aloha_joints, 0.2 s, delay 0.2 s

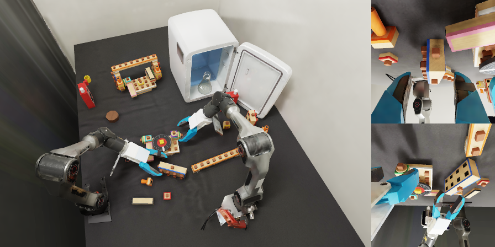R joints -2 102 -77 32 66 -137, 324 -52 72, -5 49 -87, -99 -12 -2, 68. L joints 60 89 -37 -58 63 85, 156 40 74, -20 -73 -66, 96 -27 0, 69. Camera -191 -45 1030, 51 -3 -86, -3 -100 1
[1.054, 1.561, -0.653, -1.005, 1.093, 1.481, 0.52, -0.034, 1.785, -1.345, 0.562, 1.145, -2.396, 0.51]

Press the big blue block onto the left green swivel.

[1.046, 1.570, -0.646, -1.035, 1.099, 1.498, 0.52, -0.032, 1.802, -1.334, 0.574, 1.139, -2.410, 0.51]
